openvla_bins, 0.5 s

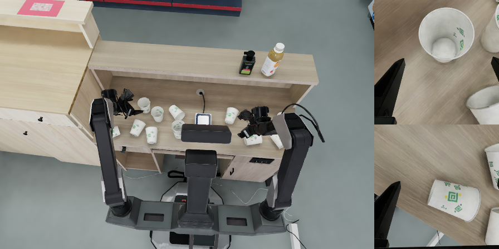R 319 20 1151, -13 1 99, 81 -58 11, 106. L -291 -110 1236, 56 -16 81, 67 66 -34, 95. Camera 1158, 1 -46 -89

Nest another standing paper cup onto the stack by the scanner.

128 128 128 128 128 128 255 138 125 141 128 128 128 231
